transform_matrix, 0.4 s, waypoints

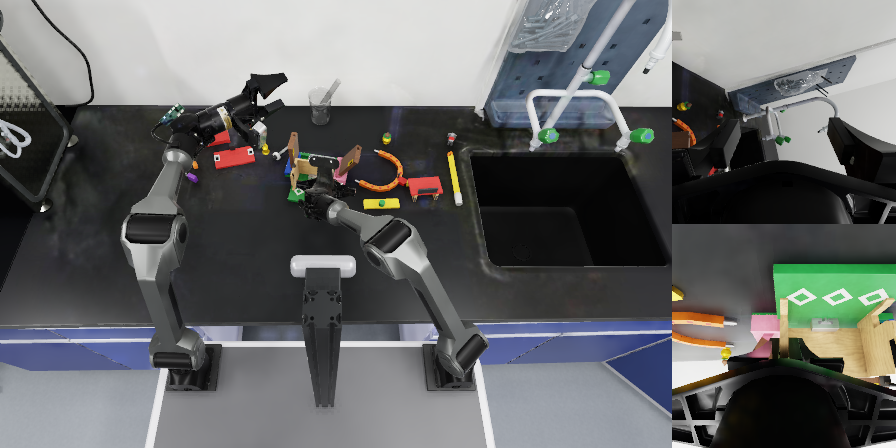R 503 -16 63, 75 -14 -65, 19 98 0, 8. L 532 96 370, 56 -83 -2, -22 -18 96, 86. Camera -199 -12 1038, 50 -2 -87, -1 -100 2
right matrix: -0.635 0.186 0.750 0.503 0.120 0.983 -0.142 -0.016 -0.763 -0.001 -0.646 0.063; gripper: 0.008
left matrix: 0.796 -0.224 0.563 0.532 0.535 -0.175 -0.826 0.096 0.283 0.959 -0.020 0.370; gripper: 0.086

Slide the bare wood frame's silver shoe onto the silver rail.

right matrix: -0.627 0.187 0.756 0.529 0.121 0.982 -0.143 -0.020 -0.769 0.001 -0.639 0.064; gripper: 0.000
left matrix: 0.795 -0.224 0.564 0.532 0.536 -0.177 -0.825 0.096 0.284 0.959 -0.020 0.370
